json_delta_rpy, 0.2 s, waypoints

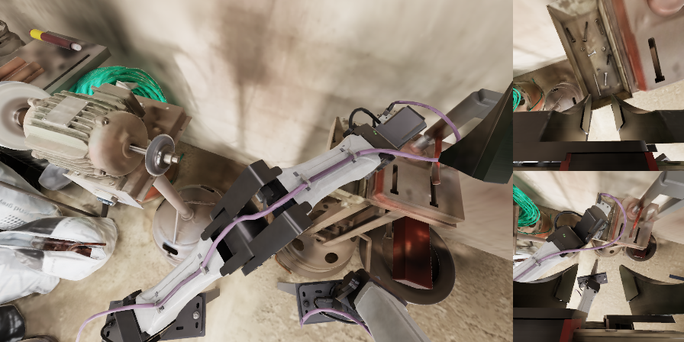R 163 -288 1355, 69 -14 -71, -20 -98 -1, 87. L 328 -310 1057, 48 -44 -76, -68 -74 0, 41. Camera 60 8 1552, 46 -7 -88, -8 -100 4

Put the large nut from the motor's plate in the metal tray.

{"right": {"position": {"x": -0.1, "y": 0.1, "z": -0.1}, "rotation": {"roll": 0.0, "pitch": 0.1, "yaw": 0.1}}, "left": {"position": {"x": 55.8, "y": 42.8, "z": -5.0}, "rotation": {"roll": 0.4, "pitch": -1.3, "yaw": 11.9}, "grip": 0.48}}
